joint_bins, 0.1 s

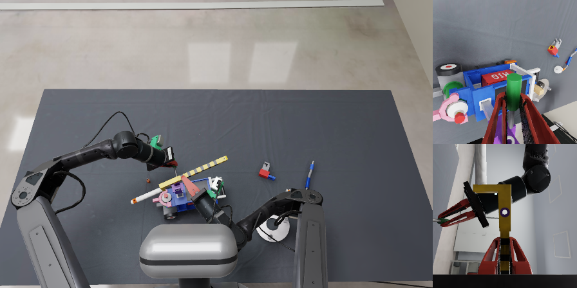R joints 16 159 -31 -114 -88 158, 369 46 353, 79 61 7, -12 5 99, 12. L joints -42 146 -76 -6 59 -77, 470 97 230, 8 -51 -86, 16 -85 51, 12. Camera 65 -30 1208, 45 -3 -89, -3 -100 2

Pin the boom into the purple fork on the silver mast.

123 131 126 124 125 127 0 128 128 128 128 128 128 0
